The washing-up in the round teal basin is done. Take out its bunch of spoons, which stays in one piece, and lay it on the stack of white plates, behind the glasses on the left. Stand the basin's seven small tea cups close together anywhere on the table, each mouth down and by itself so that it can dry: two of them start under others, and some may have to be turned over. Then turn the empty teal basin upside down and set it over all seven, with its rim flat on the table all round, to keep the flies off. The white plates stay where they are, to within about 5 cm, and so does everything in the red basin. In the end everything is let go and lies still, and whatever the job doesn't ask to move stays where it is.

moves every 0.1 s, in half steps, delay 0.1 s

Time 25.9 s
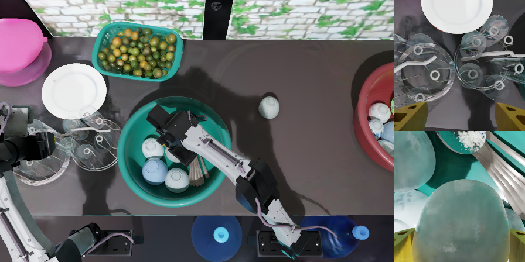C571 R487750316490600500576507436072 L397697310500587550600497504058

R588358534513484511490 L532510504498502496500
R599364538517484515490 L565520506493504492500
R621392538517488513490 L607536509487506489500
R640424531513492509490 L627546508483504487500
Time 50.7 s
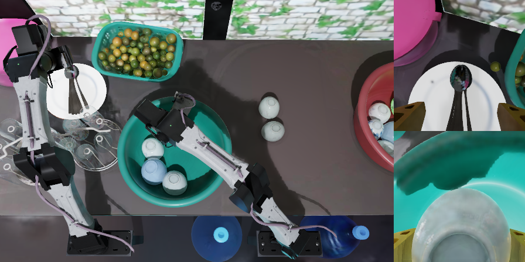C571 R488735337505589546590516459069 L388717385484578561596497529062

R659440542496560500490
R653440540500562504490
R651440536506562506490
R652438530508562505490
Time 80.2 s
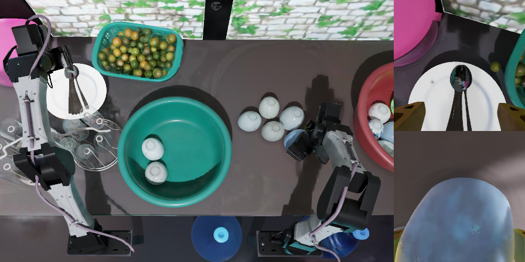C571 R593767326490597521437510423082 L388716385484578561596497529062

R502498502502500500513
R500498500500500500511
hold
hold
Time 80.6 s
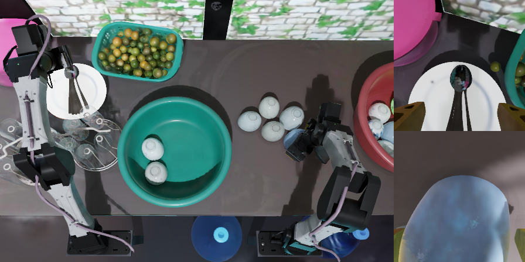C571 R593767326490597522437511423093 L388716385484578561596497529062

hold
R500482502
R500464504
R501432508
R498408506504498498500
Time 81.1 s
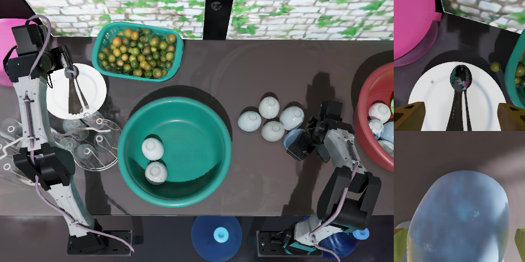C571 R593764327490597520437509423093 L388716385484578561596497529062

R476390508510482493500
R454382507513466489500
R410398504517434485500
R378416500519408479500
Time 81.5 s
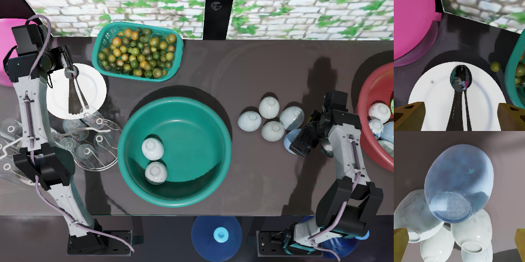C571 R589749327489597520444510418093 L388716385484578561596497529062

R357430491518390475500
R355432490520384473500
R355434490524380472500
R357438489528380472500
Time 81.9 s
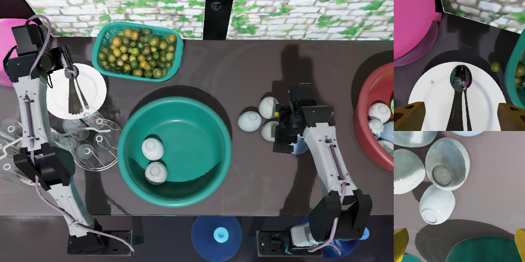C571 R564738328486597520497520402093 L388716385484578561596497529062

R355450488528380472500
R355464488528382472500
R353484490526384470500
R351502490524388468500
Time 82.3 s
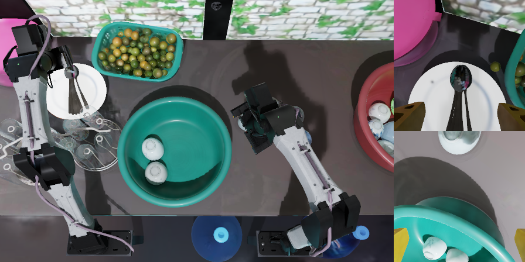C571 R537729327482595525556531424093 L388716385484578561596497529062

R351510490526390468500
R349506492528394472500
R349510496530398474500
R350516498532400474500
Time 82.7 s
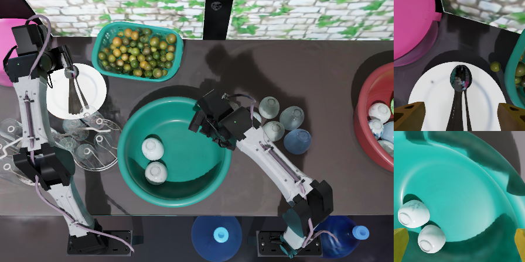C571 R509729326478594525591529471093 L388716385484578561596497529062

R353538496534404474500
R355554496534408474500
R363570495534412474495
R365576495534416474495
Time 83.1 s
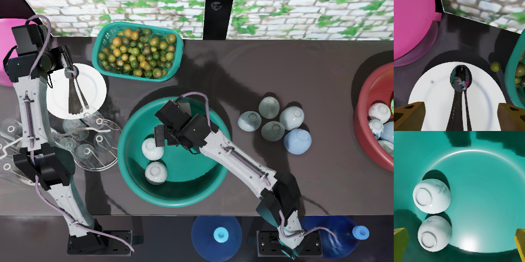C571 R482735325474592528596521521092 L388716385484578561596497529062

R389582495530430476500
R410582498527442478500
R450576499519460483500
R474566502515476489500
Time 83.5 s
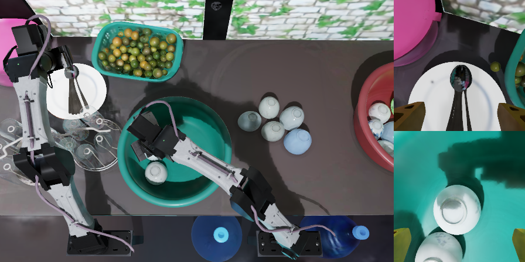C571 R462748324472591530584508554089 L388716385484578561596497529062

R494542500509486491500
R509538491503492488500
R509534487501494488500
R509532487501494488500
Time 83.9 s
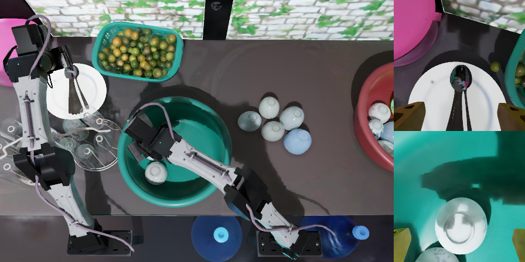C571 R459751326469589533580506560089 L388716385484578561596497529062

R509532487499496490500
R509532485499496490500
R505526488499496492500
R501516492
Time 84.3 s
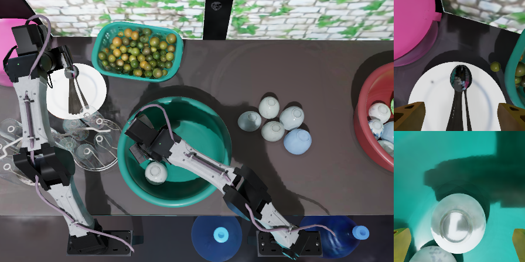C571 R460753325472590533580503560089 L388716385484578561596497529062

R500508498
R502508500
R502506500
R502504500
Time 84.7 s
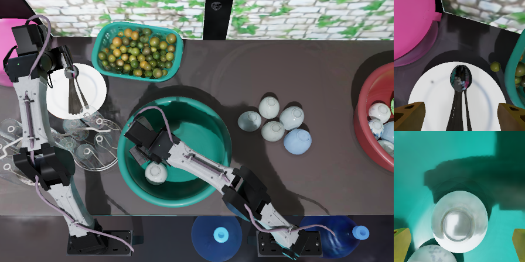C571 R460754324472590533579502561089 L388716385484578561596497529062

hold
hold
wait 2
R498516500
R498530498
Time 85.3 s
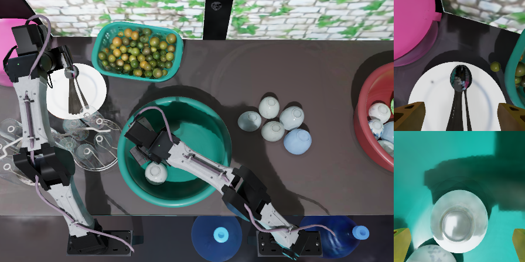C571 R460755324473590533579502561089 L388716385484578561596497529062

R500550498
R502562496
R502556496
R504546496
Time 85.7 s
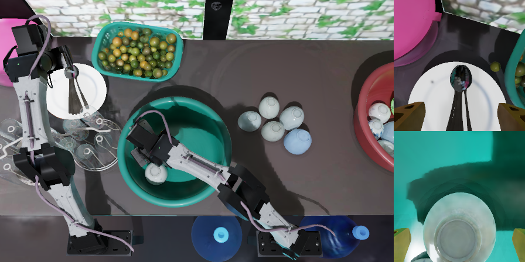C571 R460763324472590533579502561089 L388716385484578561596497529062

R502522496
R500506498
R498496498
R498494500
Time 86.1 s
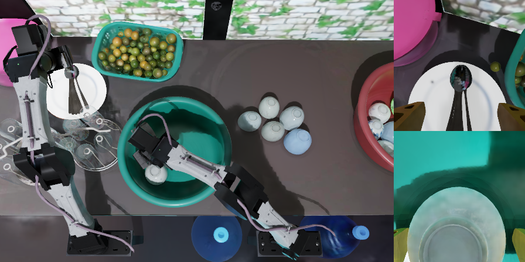C571 R460768324473591532579501562089 L388716385484578561596497529062

R498496500
R498494500
R498494500
R498496500
R498494500
R498496500
R498496500
R498496500
R498496500
R498496500
R498496500
R498496500
R498496500
R498496500
R498496500
hold
R498496500
hold
R498496500
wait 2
R500496502500500500460
R500496502500500500460
R500496502500500500460
R498496502500500500460
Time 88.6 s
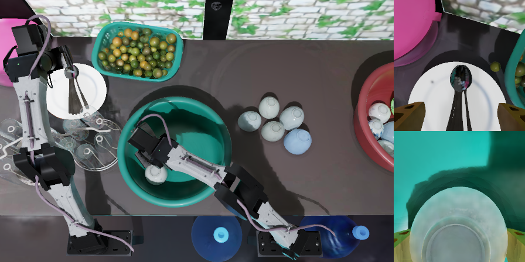C571 R460768324473591532579501562070 L388716385484578561596497529062

R500496502500500500460
R496476502
R492456505
R491420509
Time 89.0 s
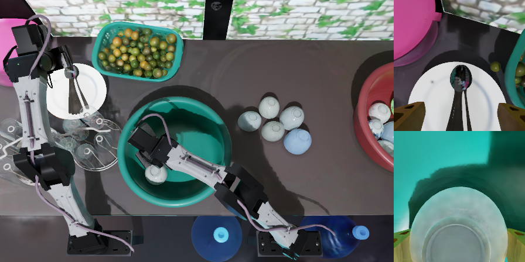C571 R461767323475592531579501562070 L388716385484578561596497529062

R491394511504502506490
R521384511505506508490
R547376513505510508490
R589368510505514508490
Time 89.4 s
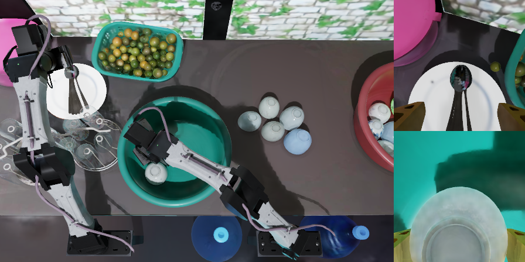C571 R462755322477593530579500562070 L388716385484578561596497529062

R617358518507520512490
R644368521507526510490
R653390516504528506490
R657428510502530502490
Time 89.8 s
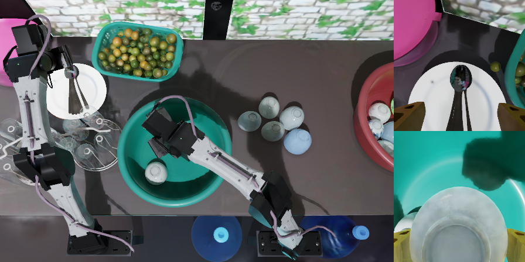C571 R480735324477591534584501554070 L388716385484578561596497529062

R661452505500532500490
R669476507500536498490
R675488508500538500490
R677494508502542500490
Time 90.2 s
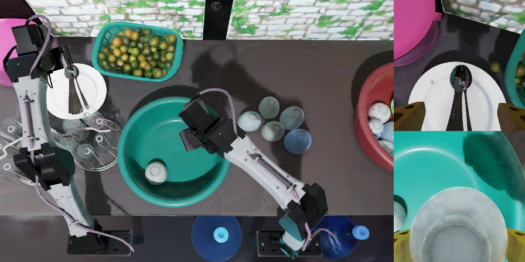C571 R506727326483591537592501539070 L388716385484578561596497529062

R673496511504544502490
R663502509504546502490
R659510508504548500490
R627546504502540500490
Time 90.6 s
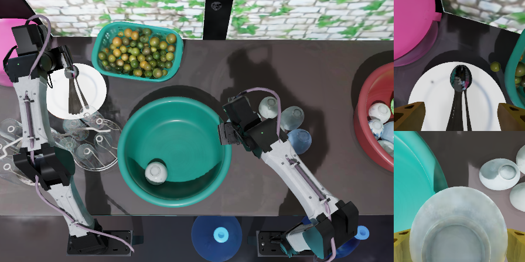C571 R535726328492591540599501515070 L388716385484578561596497529062

R598578502502532500490
R558614494498520498490
R535634488496512498490
R519632487496506498490
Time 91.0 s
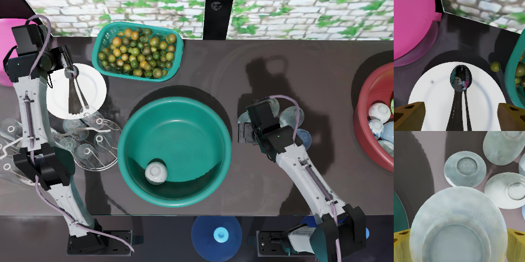C571 R548739330498590544600502500070 L388716385484578561596497529062

R519632485494506496490
R519620485492506497490
R519606483492506497490
R519580485494504496490
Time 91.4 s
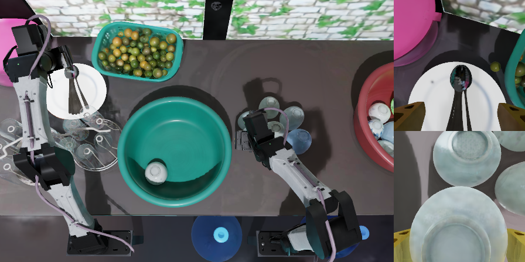C571 R549757330498590544600503500070 L388716385484578561596497529062

R519562487494504496490
R519548487494504496490
R517540487494504496490
R517532487496504496490
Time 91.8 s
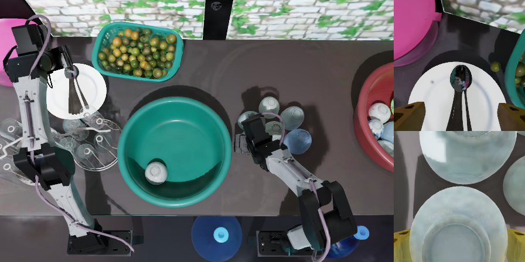C571 R549764330498590544600502499070 L388716385484578561596497529062

R517526487496504496490
R517522487496504498490
R517522487496504498490
R517522487496504496490
R515522487496504496490
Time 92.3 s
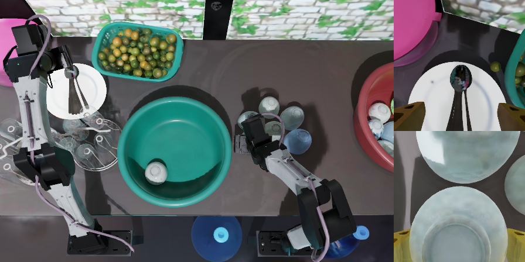C571 R549766330498590543600502499070 L388716385484578561596497529062

R513516489
R510510493
R506504500
hold
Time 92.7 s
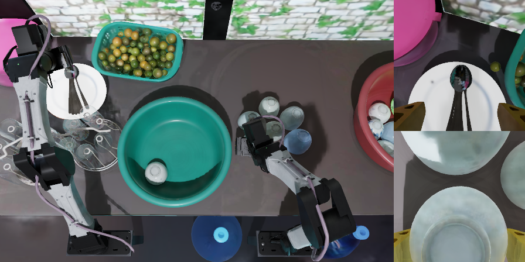C571 R551768328500591542600501498070 L388716385484578561596497529062

hold
hold
hold
R500500500500500500524
R500500500500500500524
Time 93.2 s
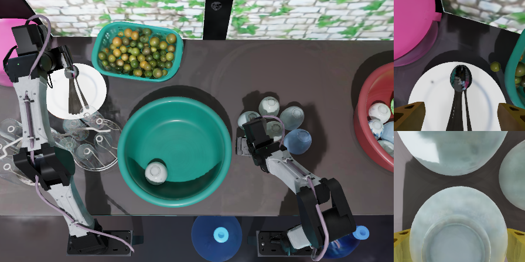C571 R551768328500591542600501497072 L388716385484578561596497529062

R500500500500500500520
hold
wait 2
R498482500
R498466502
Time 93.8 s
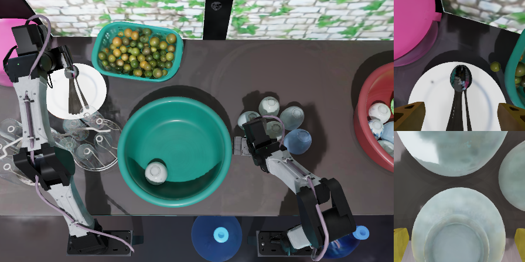C571 R551768328501591542600501497093 L388716385484578561596497529062

R497428508
R489386523508498505500
R480340535517492509500
R476322534517486511500
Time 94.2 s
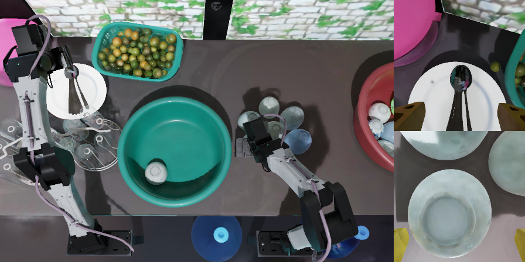C571 R553762325504594535600497497093 L388716385484578561596497529062

R457324521515468511500
R443334510511452513500
R405370492511430513500
R372400480511414515500
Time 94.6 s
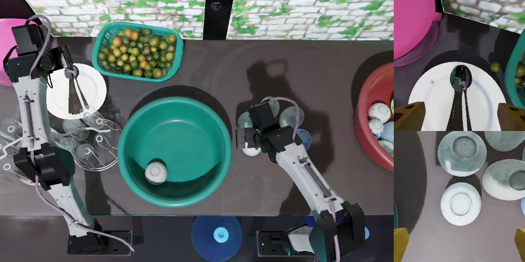C571 R549739327497593536600499509093 L388716385484578561596497529062

R339436459509402515500
R326454449507396516500
R322468446507396516500
R320474448507396516500
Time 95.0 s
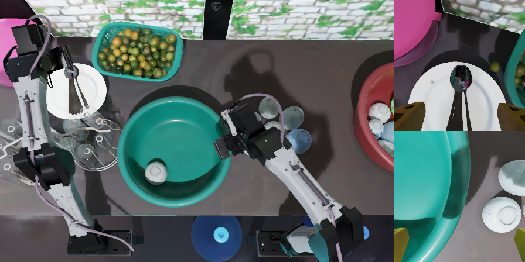C571 R525732321476592532585504552093 L388716385484578561596497529062

R322484448509398515500
R322488448509400519500
R330506445509404519500
R334522445511408521500
